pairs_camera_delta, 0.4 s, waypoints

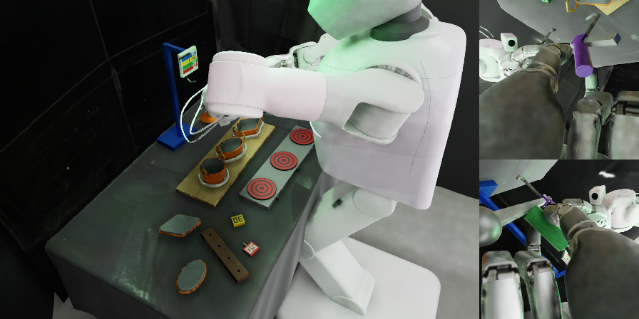R 61 -245 1272, -48 87 -13, 84 42 -35, 16, tips -41 -83 196, -40 -108 195, -24 -79 95, -4 -82 90, 15 -87 80. L -16 -198 1210, 35 28 89, -71 -54 45, 31, tips -47 76 196, -45 117 196, -25 78 98, -4 80 93, 15 85 83. Camera 870, -2 -73 -68

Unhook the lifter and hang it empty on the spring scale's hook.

R: position x=+0 y=-9 z=-8 rotation rx=+0.0 ry=-0.1 rz=+0.1 grip=-16 thumb thumb_x=+0 thumb_y=+0 thumb_z=+0 index index_x=+0 index_y=+0 index_z=+0 | L: position x=-5 y=-11 z=-17 rotation rx=+0.0 ry=-0.1 rz=+0.2 grip=+2 thumb thumb_x=+0 thumb_y=+0 thumb_z=+0 middle middle_x=+0 middle_y=+0 middle_z=+0 ring ring_x=+0 ring_y=+0 ring_z=+0
